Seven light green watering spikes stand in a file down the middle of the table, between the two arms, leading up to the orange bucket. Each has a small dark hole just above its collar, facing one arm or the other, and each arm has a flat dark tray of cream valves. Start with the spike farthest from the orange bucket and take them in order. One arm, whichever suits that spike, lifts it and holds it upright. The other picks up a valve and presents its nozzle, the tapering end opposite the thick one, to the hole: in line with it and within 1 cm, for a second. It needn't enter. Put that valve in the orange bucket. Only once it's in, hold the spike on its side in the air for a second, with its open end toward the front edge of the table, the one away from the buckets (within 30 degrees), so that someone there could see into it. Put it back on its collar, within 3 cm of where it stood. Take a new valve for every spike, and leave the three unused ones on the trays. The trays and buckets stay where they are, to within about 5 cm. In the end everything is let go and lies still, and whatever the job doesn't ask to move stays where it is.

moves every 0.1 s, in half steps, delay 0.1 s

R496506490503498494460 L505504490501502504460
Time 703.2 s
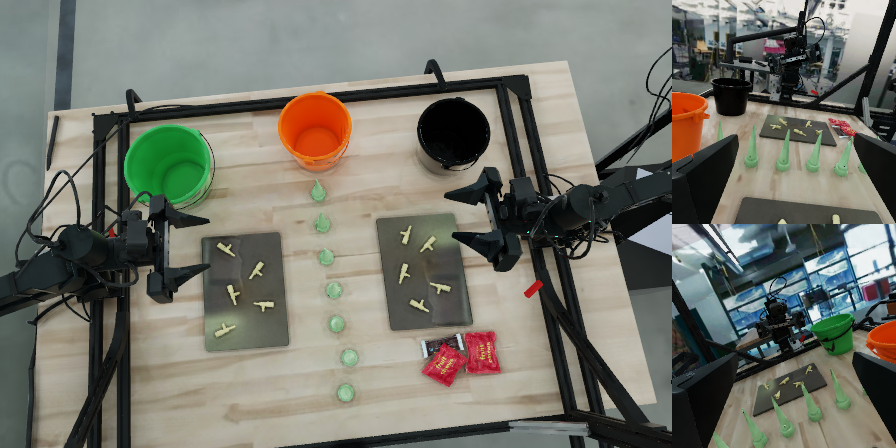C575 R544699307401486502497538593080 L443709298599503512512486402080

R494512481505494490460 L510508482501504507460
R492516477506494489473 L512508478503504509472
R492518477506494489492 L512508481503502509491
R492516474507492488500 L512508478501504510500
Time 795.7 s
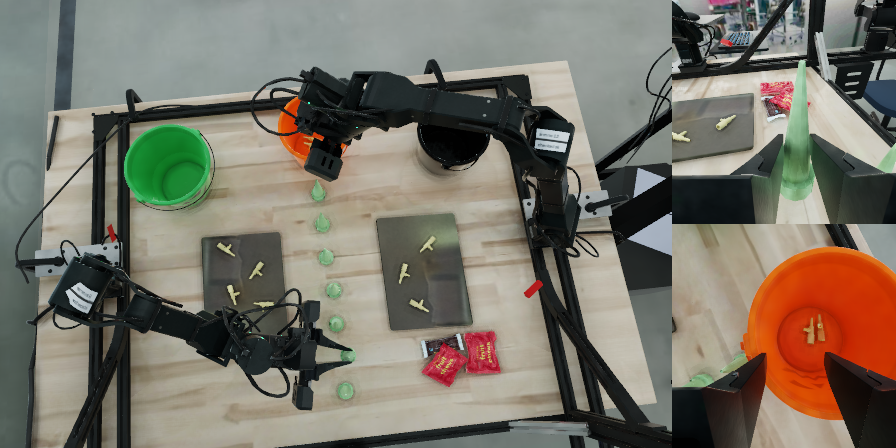C575 R490724352456589514530499595040 L505735249596527493493500400017

R505496476504496504500 L501528499
R505494476503496506500 L501526501
R505494476503494506500 L501526499
R506496478503494506500 L501526499
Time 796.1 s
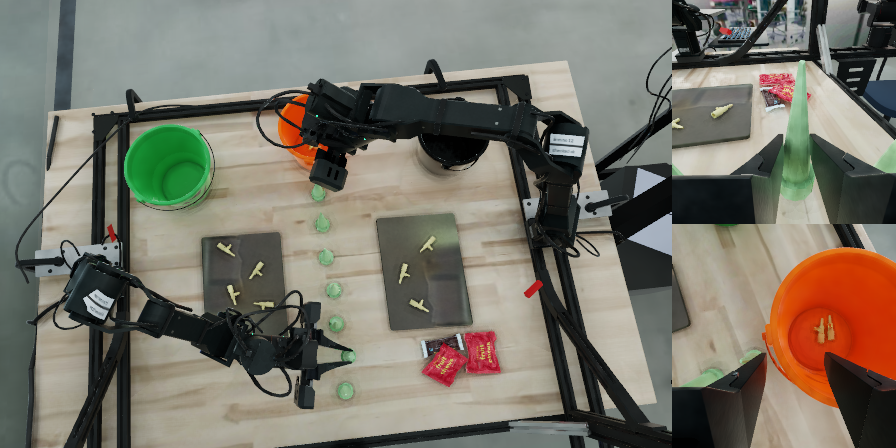C575 R491723347452587515526498596040 L506740249596527494493501400017

R504496477503494506500 L500528500
R504494475503496506500 L500526500
R505494476503496506500 L500526500
R504496475503494506500 L501520499
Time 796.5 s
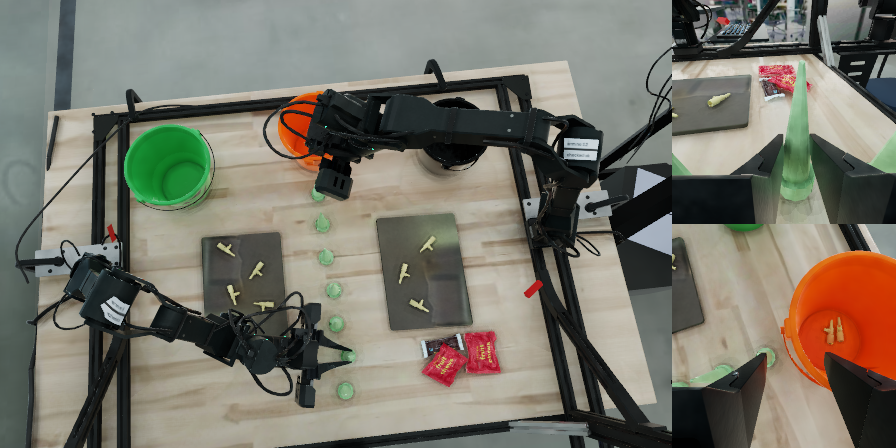C575 R492722342448584514523498597040 L505745249596528494493501400017

R505498476504494507500 L503514500
R505502476504494507500 L503508500
R505506476501494507500 L501506501
R504506477501494507500 L500506500
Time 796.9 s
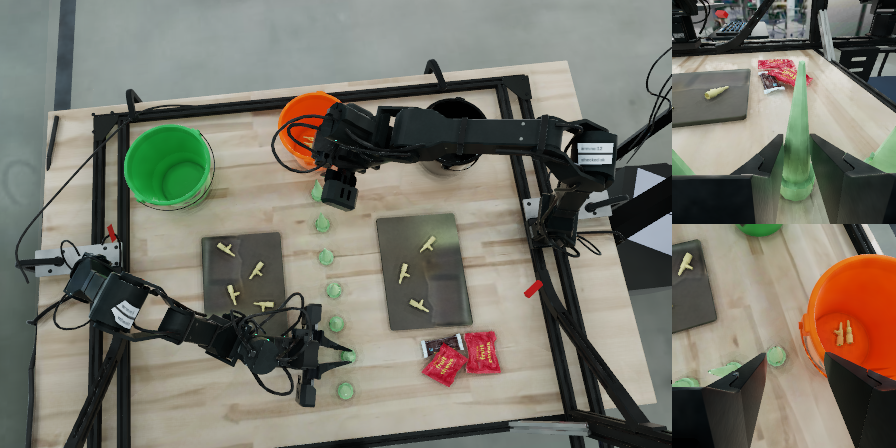C575 R493722337444581514519497598040 L506747249596527494493501400017

R505508476501496507500
R504508475503496506500 L500502500499500499524
R502508476503496506500 L500502500499500499524
R504508477501494504500 L501502499500502500519
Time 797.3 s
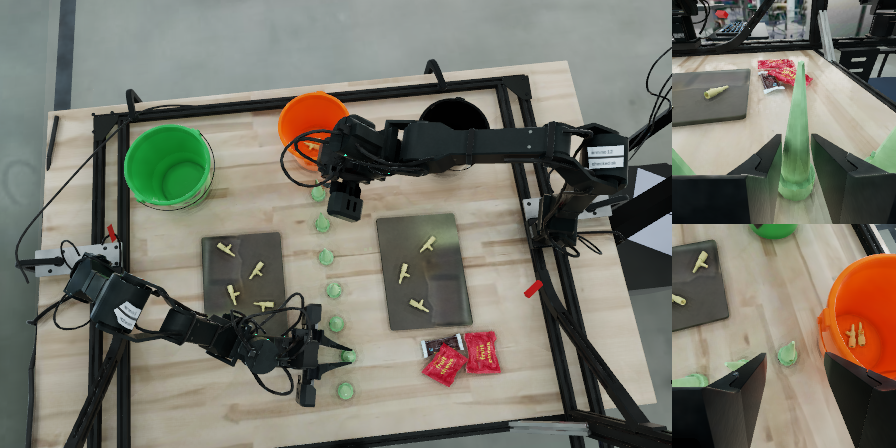C575 R493723333440579513516496599040 L506747249596527494493500400036

R504508477501494507500
R506510478501496507500 L487498501
R505508476501496507500 L479492501
R505508476500494506500 L472492502
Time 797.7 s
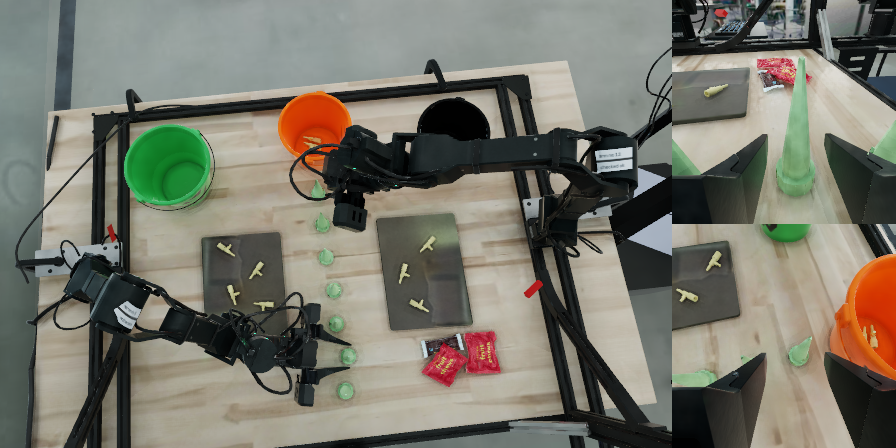C575 R494725328436576511512496599040 L503747249596527493493501400039

R504508477501496507500 L473492503
R504510477501496507500 L473488503
R505510476503496506500 L474486502
R504508477500494506500 L477482502496498507491
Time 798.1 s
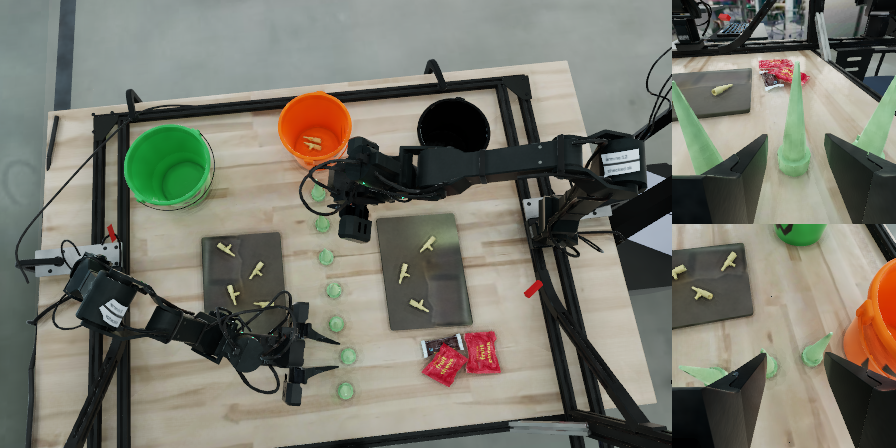C575 R495727323432573510509496599040 L498745250596527493492501400039

R504508477500494506500 L480482502494498514491
R504508477501496507500 L480482502492498515494
R505508476501496507500 L480482502492500515500
R505508479501496507500 L480480502492500515500
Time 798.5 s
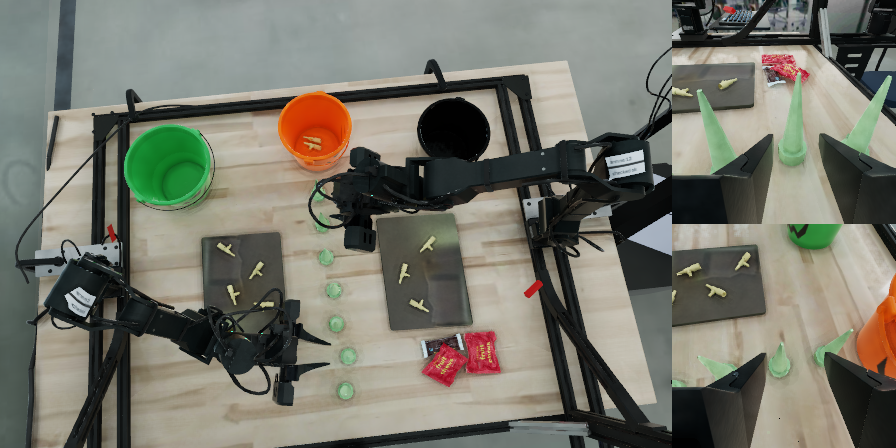C575 R496728319428569507506495600040 L494740250593535493495496400031

R504508477500496506500 L480482502494500514500
R504508477500494506500 L479484504495498513500
R504508477500494506500 L477484502495498513500
R505510476501496507500 L474488502494498514500
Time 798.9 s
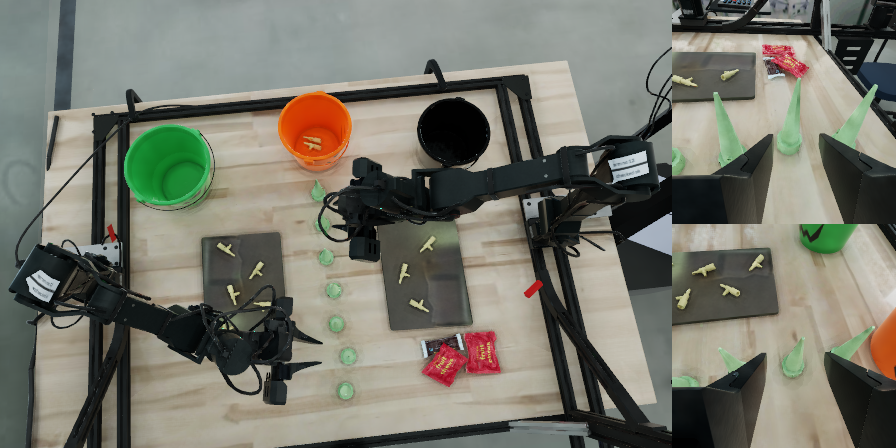C575 R497730315425566505503496600040 L490737251590544493496491400031

R505508476501496507500 L474490505494498514500
R505510476500496506500 L472496505495498513500
R505510479500496506500 L470498503495498513500
R505508479498494507500 L470500503495498513500
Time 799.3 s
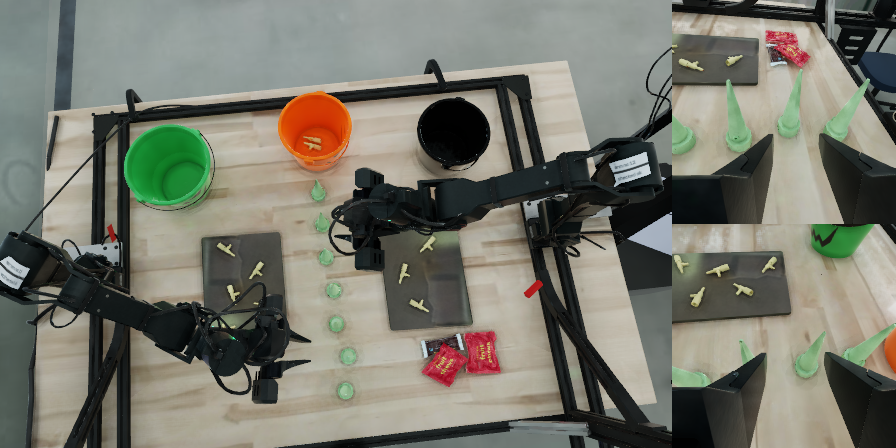C575 R497732310422563503500495600040 L485735252586551493499488401031

R504508477498494507500 L470502503495496513500
R504508477500496506500 L470502506497496511500
R505508476501496507500 L470502503497496511500
R504508477501496507500 L470502503497496511500
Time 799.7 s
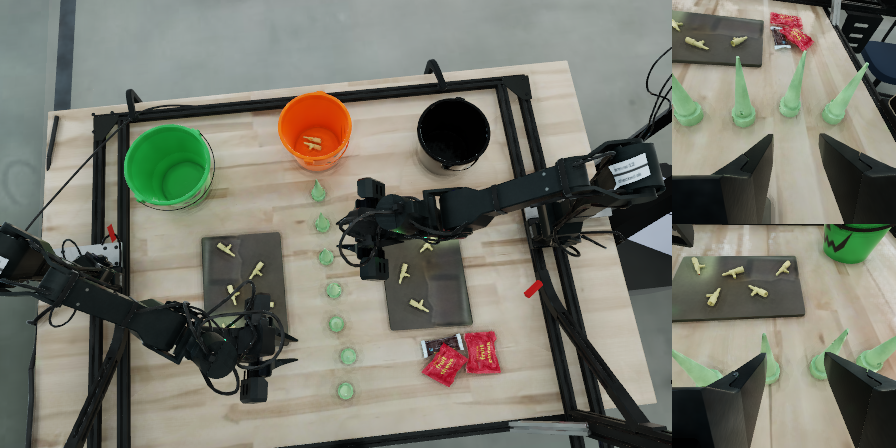C575 R498733305419559500496495600040 L479736253582558494503485401031

R504508477498496507500 L472502505497496511500
R504508477498496507500 L472504505497496511500
R505510479498496507500 L472502505498496510500
R505510479500496506500 L469502505500496511500
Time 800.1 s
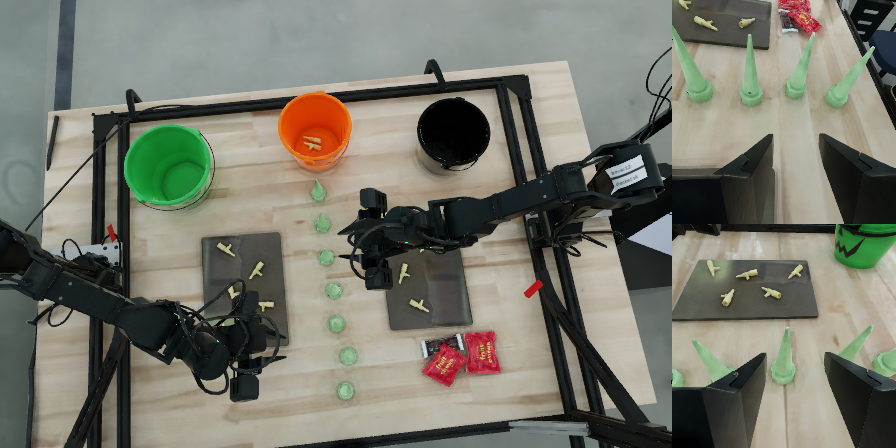C575 R499735301416555497493496600040 L473736253577563495507484402031

R506510478500496506500 L470500503497496511500
R504508477500494506500 L470502503497496511500
R504510477498494507500 L470502503498494510500
R504510477498496507500 L469504505500494511500
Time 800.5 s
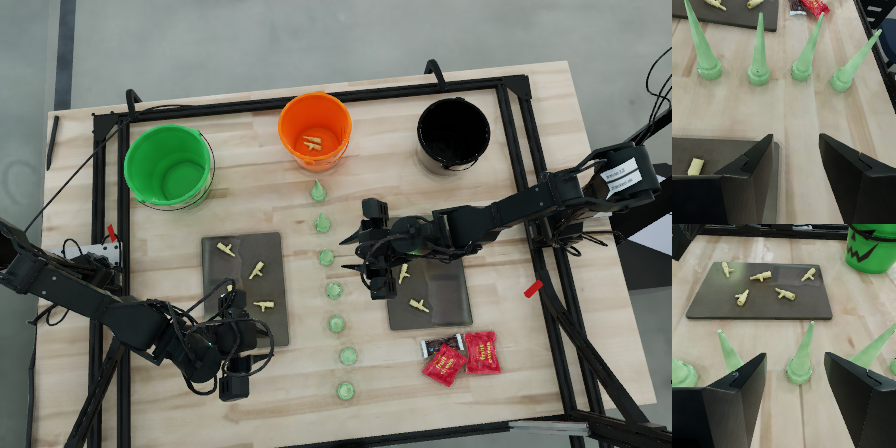C575 R500736296414551494490496599040 L467736254572569497511484402031

R505510476498496504500 L470502506498494510500
R506510478498496504500 L472500505498496510500
R505508476498496507500 L470500503500496508500
R506510478498496507500 L470502503501494510500
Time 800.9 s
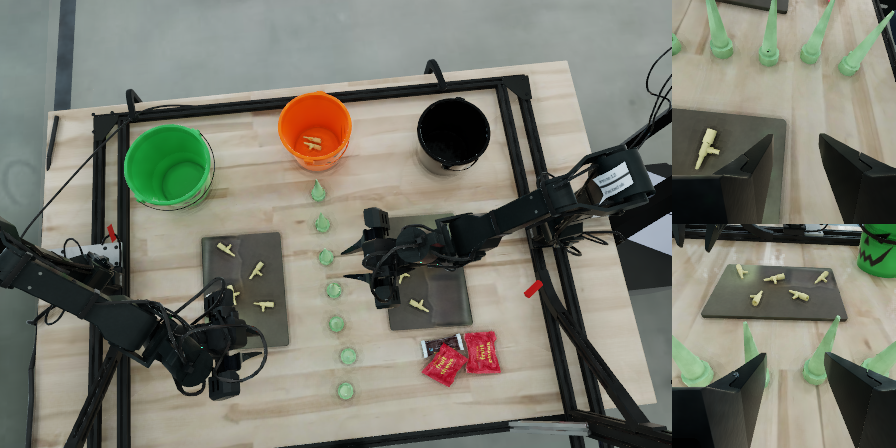C575 R501738292412547491487496599040 L461736255568574499516484403031

R504508477498494507500 L472502505500494508500
R504508477498494507500 L472502505500494508500
R505508476497496506500 L470502503500494508500
R505508476497496506500 L470500503501494510500
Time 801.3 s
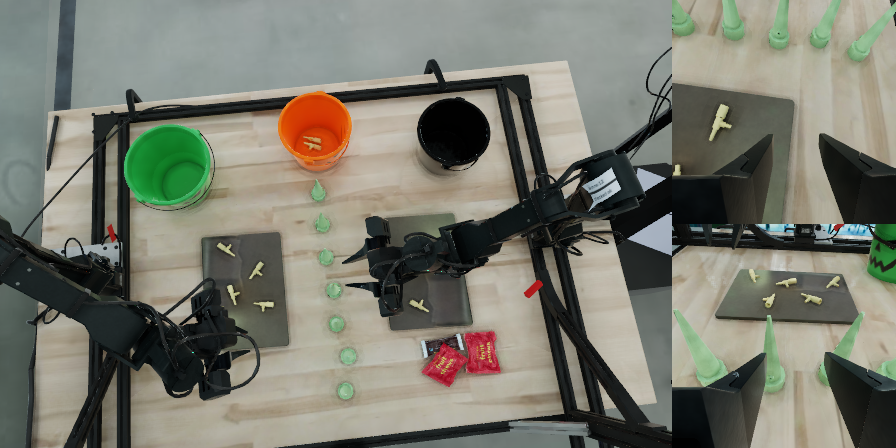C575 R502739287411543487484497599040 L455737256563577503521486403031

R504510477497496506500 L470500503501494510500
R505510479498496507500 L470500503500494508500
R506508478498496507500 L470502503500492508500
R505508476500494506500 L472504505503492509500
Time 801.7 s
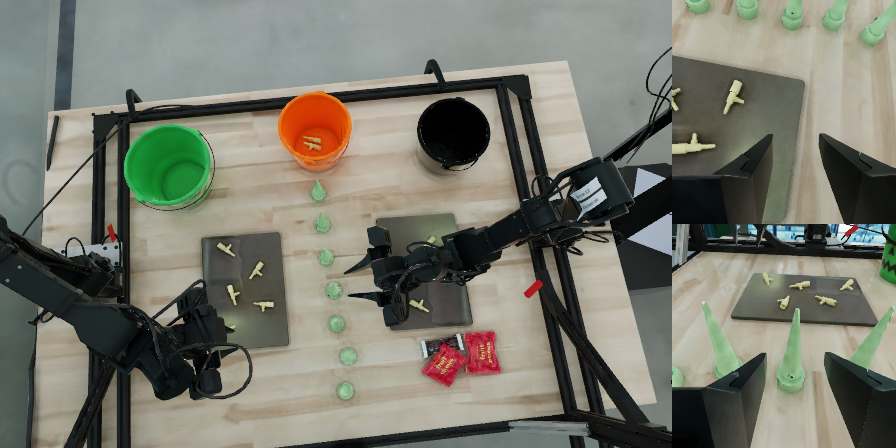C575 R503741282409538483481497598040 L449737257558581506526488404031

R504510477498496504500 L472506505503494509500
R504510477497496506500 L473512503501494507500
R505508479497496506500 L476516503501492507500
R503504486 L486512502501494504500
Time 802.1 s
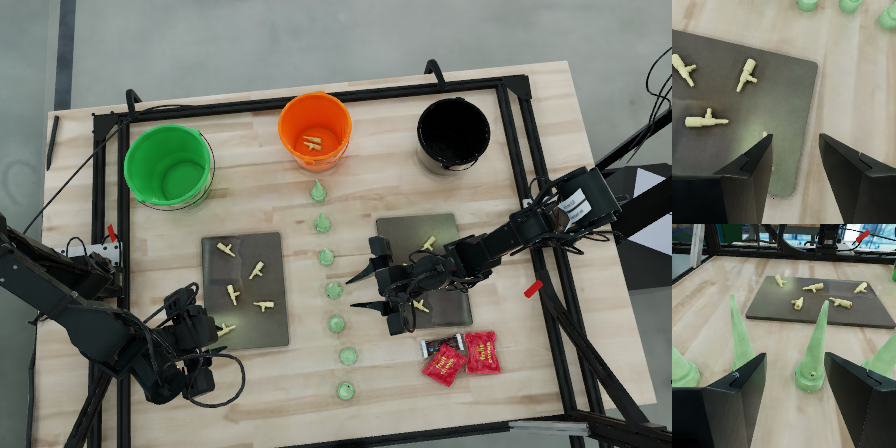C575 R504742278408534480478498597040 L444739258554584510532491406031

R503504489497498503500 L489512502501496504500
R502508487497496503500 L486514502503496506500
R502506487 L486516502503496506500
R503504486498498504500 L487514501501496504500
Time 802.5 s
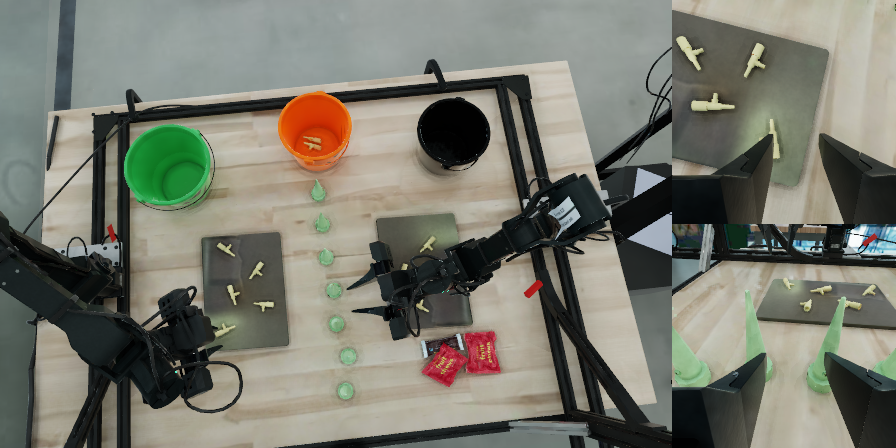C575 R504743275408532478476499597040 L441741258551585513535493406031

R502506487 L490514501501496504500
R503506489498498504500 L490512501
R502504490 L491512503503498503500
R502504490499498501500 L491512503503496503500
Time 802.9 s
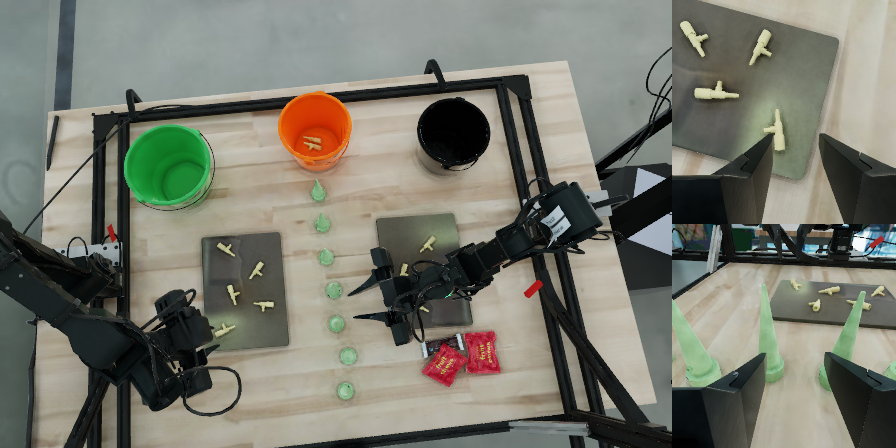C575 R504744273407529476475499597040 L440743259549586515536495407031

R502502490499496501500 L493510501
R502504493 L493508501501498501500
R502502493500500503500 L493508501503498503500
R502504493500500503500 L493508501
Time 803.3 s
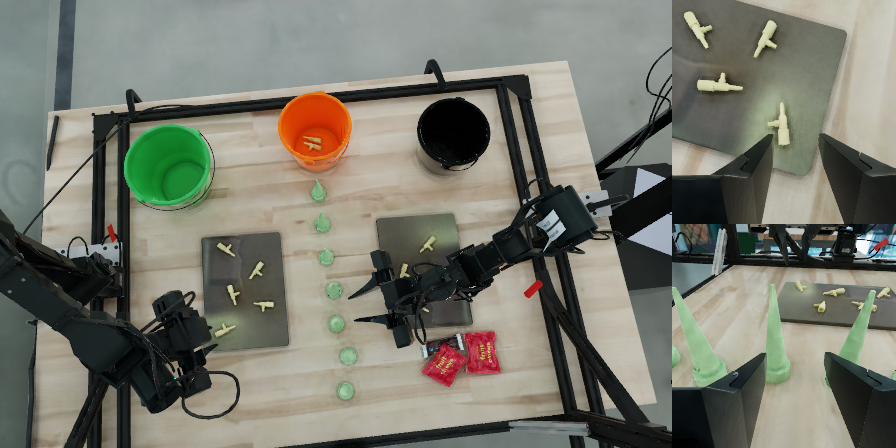C575 R505745271408529474473499596040 L438745259548586517538497408031

R502502493500498503500 L493508501500498503500
R502504493 L493510501501498504500
R502504493499498501500 L494508500
R500504492 L493508501501498501500
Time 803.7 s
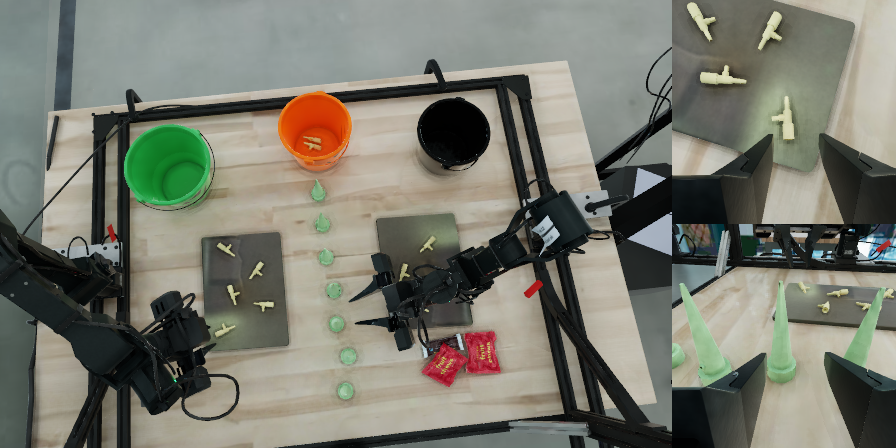C575 R505746270407527473472499596040 L437746259546587519540499408031

R500502492497498503500 L494508500501496501500
R502502493 L493508501
R502502493 L493508501500498503500
R502504493 L496506501
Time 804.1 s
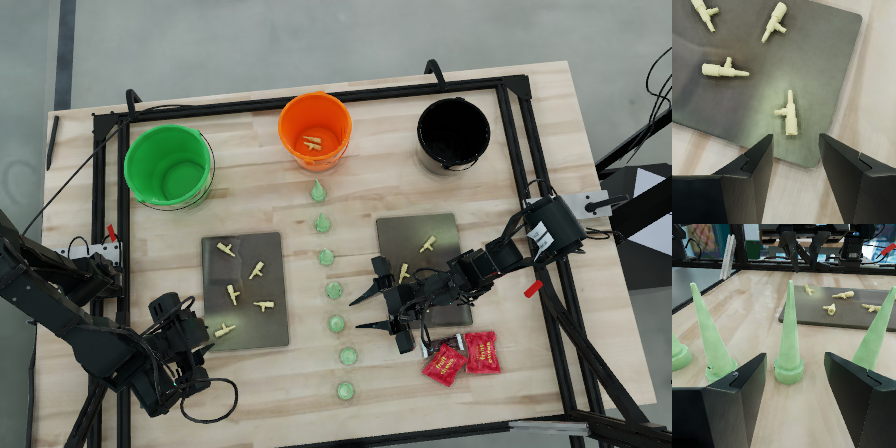C575 R505746268407525472471500596040 L436748259545587520541500409031

hold
hold
hold
hold
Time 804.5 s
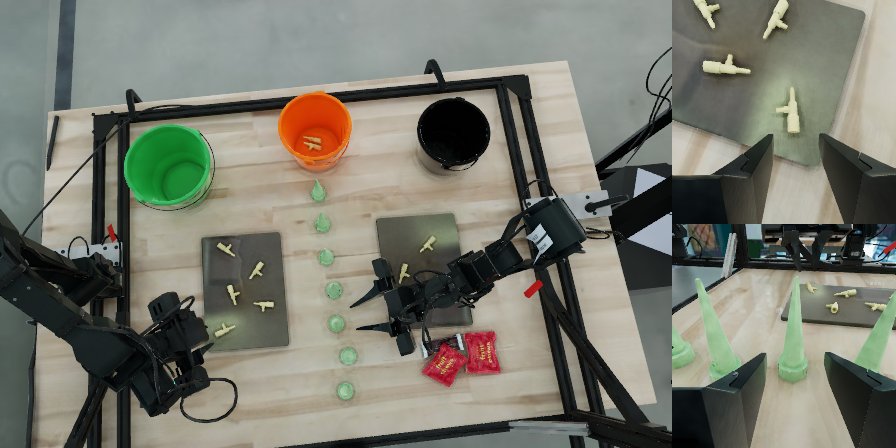C575 R506746268407526472471500596040 L435748260545587520541500409031

R492502500 L503506500
R482504498 L507510502
R478506494499498501500 L507514504500498500500
R478506494 L507516504
R478506494 L507516504
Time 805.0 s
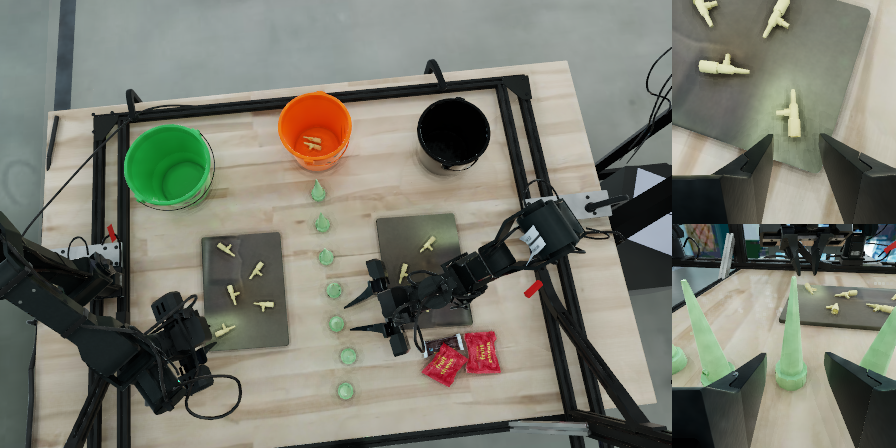C575 R502747267407525472471501596040 L437751260544587520542500409031

R477506496 L507514504
R479506492 L507514504
R478506494 L507514504
R483506494 L508514503
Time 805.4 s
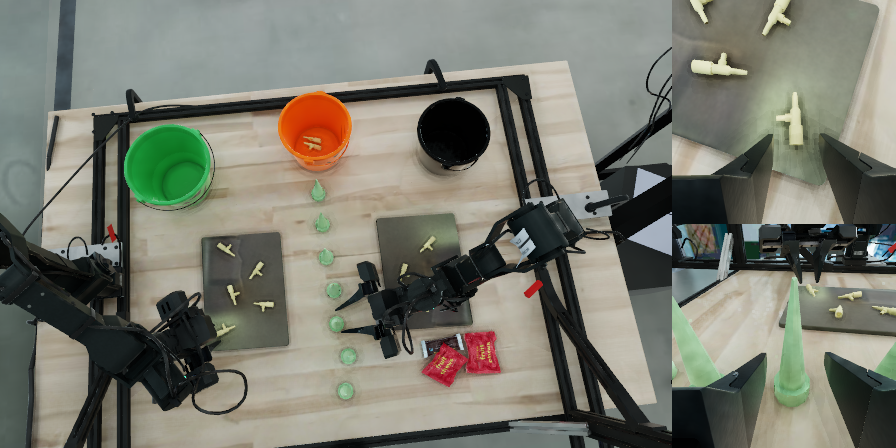C575 R497748266407525472471501596040 L438753261544587520542499409031

R486504497 L507512502
R492502497500500500461 L503508503501500499469
R496500498500500500461 L501504501500500500469
R499500499500500500473 L501502501500500500481
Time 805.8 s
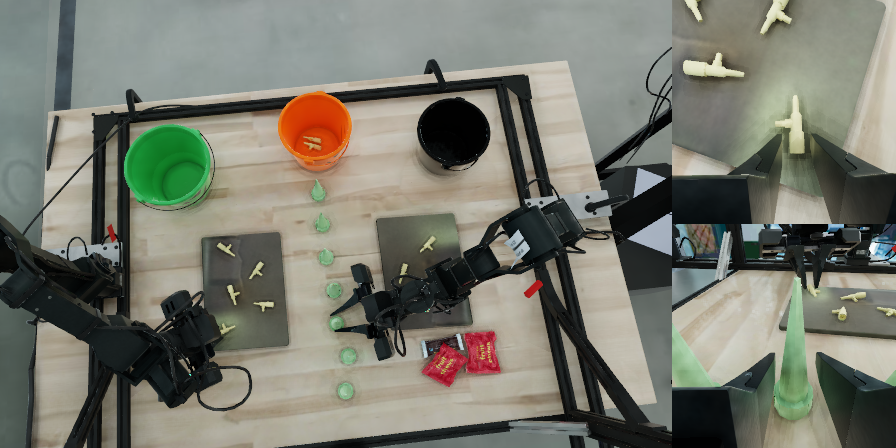C575 R495749265407525472471501596017 L439755261545587520542500409009

R499500499500500500484 L500500500500500500492
R500502500500500500485 L500500500500500500492
R500502500500500500485 L500500500500500500492
R500490500 L501490501
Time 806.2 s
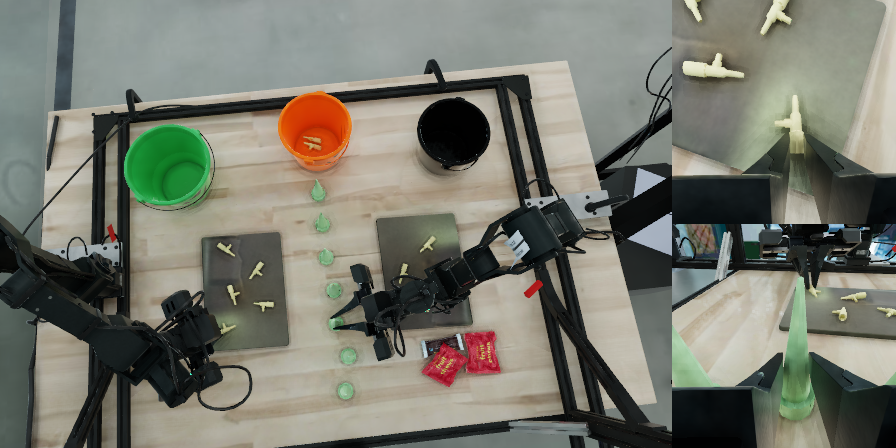C575 R495749265407525472471501596017 L439755261545587520542499409009

R501482501 L500478500
R500474500 L511472500500508497492
R500474500 L517474501502514496492
R500474500 L521478502503518494492
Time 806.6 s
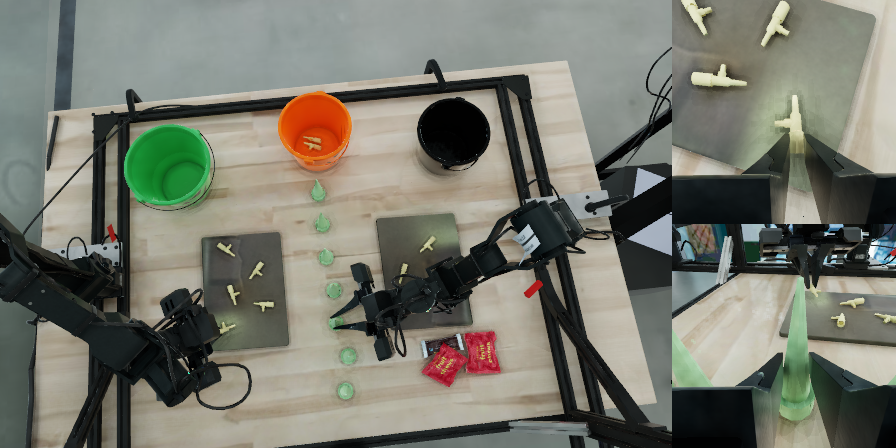C575 R495745265407525472471501596017 L441751262546587519538500407009

R500476500 L521478502503518494492
R500474500 L524478502500518494492
R500474500 L523478501500518494492
R501474501 L521480502502518493492
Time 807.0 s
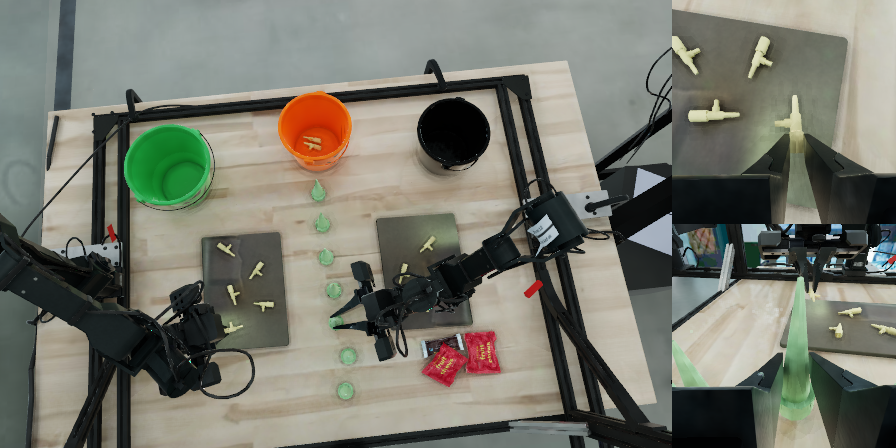C575 R495740265407525472471501596017 L445747262551585513526499403009

R500474500 L521480502503518494492
R500474500 L523480504503518494492
R500474500 L524478502500518494492
R500484500 L514486500500512497492
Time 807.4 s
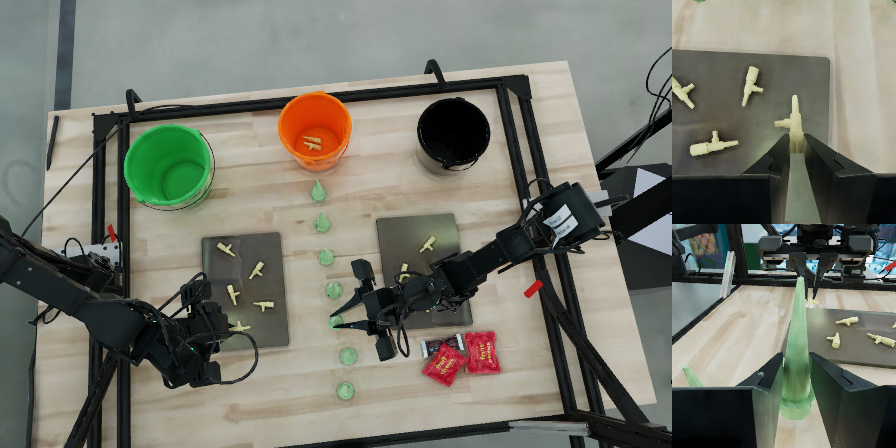C575 R495735265407525472471501596017 L449743262556583507514500401009

R500494500 L506494500
hold
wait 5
L514494498
L554484493500504500492
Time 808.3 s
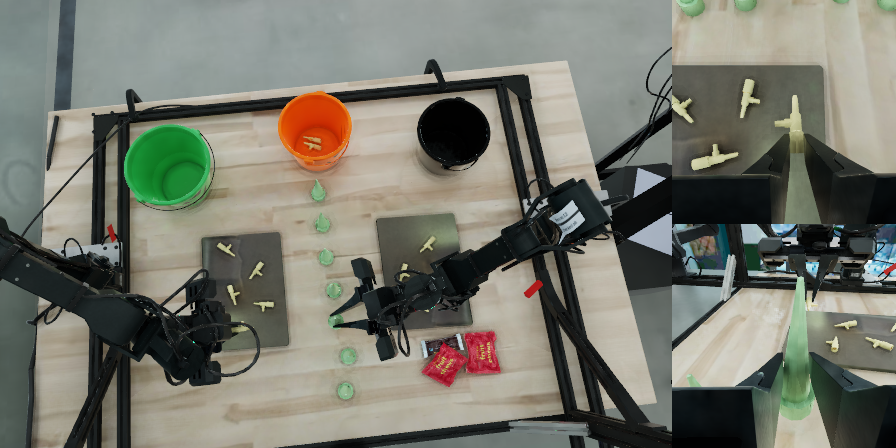C575 R495734265407525472471501596017 L451742262556583506511499401009

L602476495500510500492
L637472506500514497492
L648478520502514496492
L632486530503512494492
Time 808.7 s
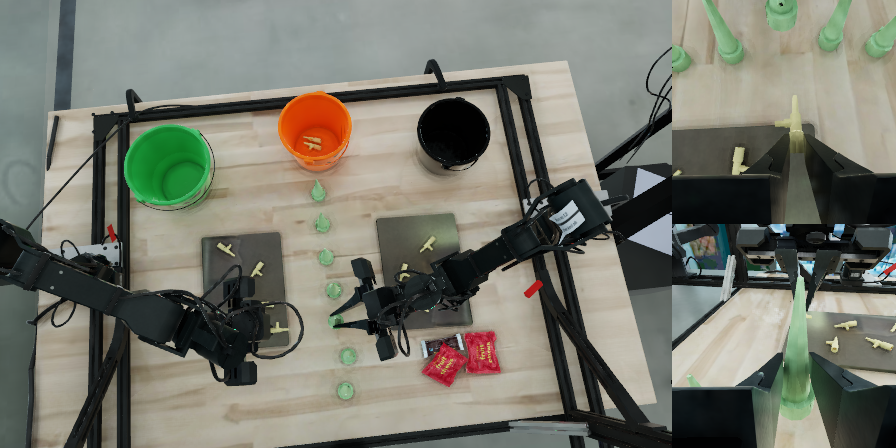C575 R495734265407525472471501596017 L475738263557582501504499400009

L590494526503508494492
L538500514
L506502503
L497502500
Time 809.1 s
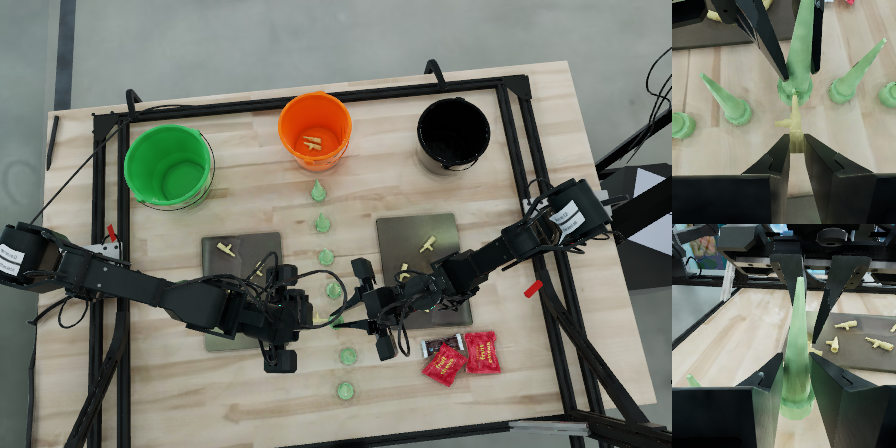C575 R495734265407525472471501596017 L486737266559581500500500400009

hold
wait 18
L494498500
L489496500
L487496501
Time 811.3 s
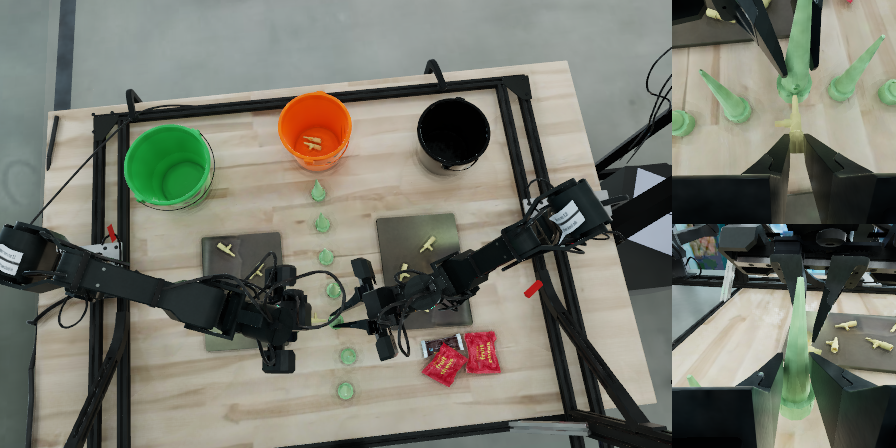C575 R495734265407525472471501596017 L485737266559581500500500400009

L489498500
L486492500
L480488499
L482482501
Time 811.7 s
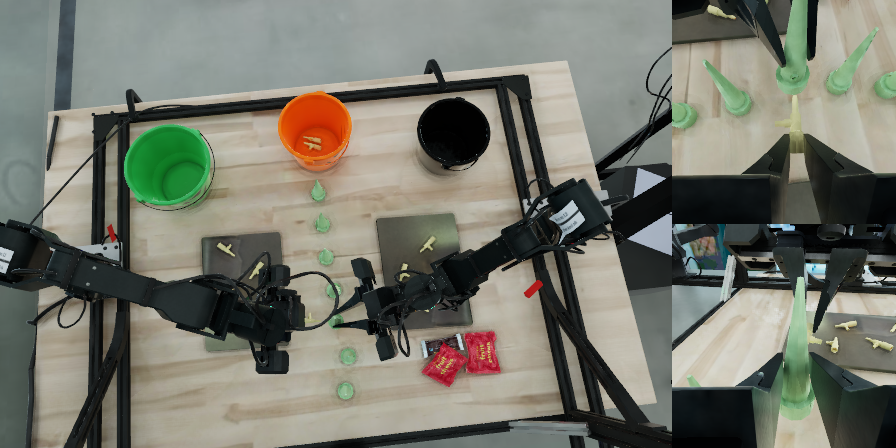C575 R495734265407525472471501596017 L482736266559581500500500400009

L484480501
L492486500
L497494500
hold
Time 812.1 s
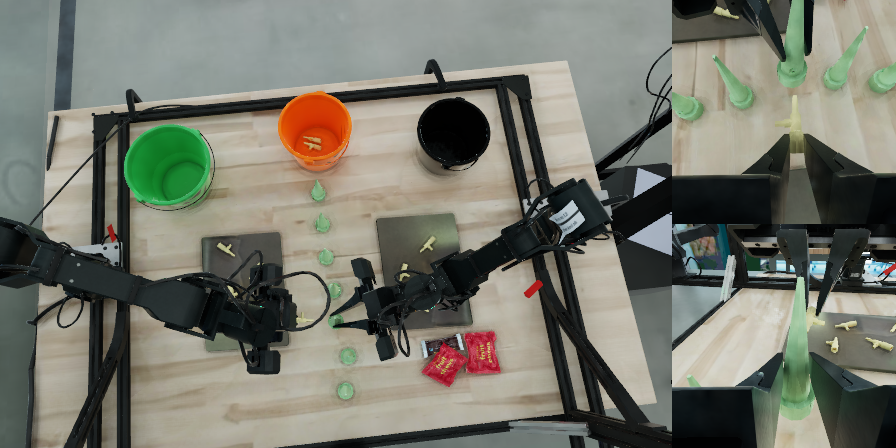C575 R495734265407525472471501596017 L480733266559581500500500400009

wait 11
L504500504500498503492
L514496517500496503492
L528488539501492504492
L541484558501488507492
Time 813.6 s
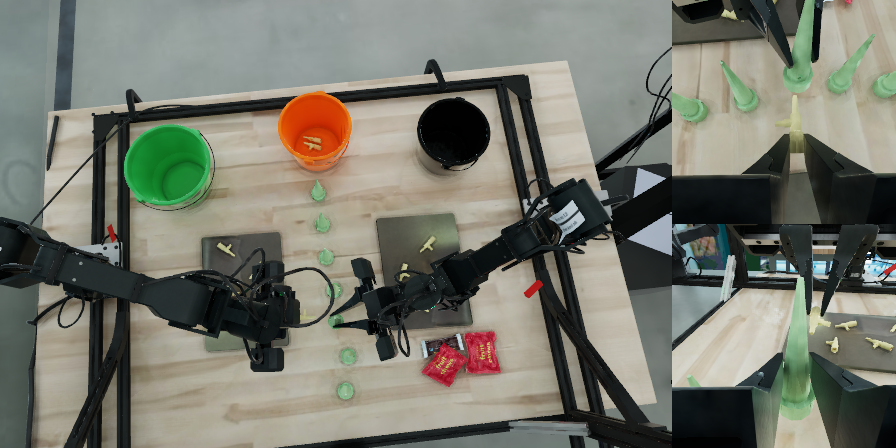C575 R495734265407525472471501596017 L483732269557582502503500400009

L550478579501482507492
L553476601500478508492
L553476618501478510492
L547476632500476511492
